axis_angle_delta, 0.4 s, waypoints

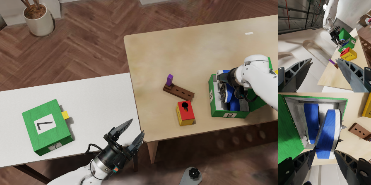R 554 -387 122, 44 -6 -90, 16 99 1, 50. L 384 24 169, 59 -78 21, -39 -51 -77, 71. Camera 41 62 1051, 48 -6 -88, -13 -99 0

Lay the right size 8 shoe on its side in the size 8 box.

right position: -0.2 0.0 -2.5; rotation: 0.89 -0.11 -0.45 3.4; gripper: 0.9
left position: 0.0 0.0 0.0; rotation: 0.98 -0.05 -0.22 0.2; gripper: 7.2
